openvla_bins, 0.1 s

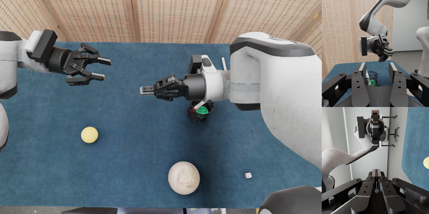R -38 -45 595, -100 8 -4, -1 36 93, 1. L -169 -111 618, 98 20 -6, -21 91 -36, 42. Camera 830, 1 -36 -93

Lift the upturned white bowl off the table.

128 129 128 128 128 128 124 128 128 128 128 128 128 128
